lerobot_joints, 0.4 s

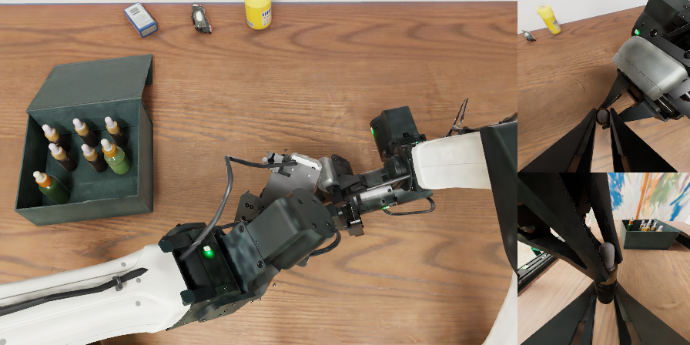R joints 15 112 48 -19 -76 -82, 245 -14 87, -22 95 -24, 97 22 -1, 22. L joints -60 79 40 -9 -28 -27, 242 -11 133, 70 -27 -66, -37 -93 -1, 19. Camera 6 -4 711, 44 7 -90, 5 -100 -5
{"right_j1.pos": 15.0, "right_j2.pos": 111.7, "right_j3.pos": 48.1, "right_j4.pos": -18.6, "right_j5.pos": -75.7, "right_j6.pos": -81.6, "right_grip.pos": 24, "left_j1.pos": -59.8, "left_j2.pos": 79.0, "left_j3.pos": 39.9, "left_j4.pos": -9.4, "left_j5.pos": -28.0, "left_j6.pos": -27.5, "left_grip.pos": 20}

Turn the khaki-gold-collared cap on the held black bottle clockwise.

{"right_j1.pos": 14.8, "right_j2.pos": 111.8, "right_j3.pos": 48.4, "right_j4.pos": -19.2, "right_j5.pos": -75.7, "right_j6.pos": -81.7, "right_grip.pos": 11, "left_j1.pos": -49.3, "left_j2.pos": 73.3, "left_j3.pos": 32.9, "left_j4.pos": -1.1, "left_j5.pos": -5.2, "left_j6.pos": -4.6, "left_grip.pos": 5}
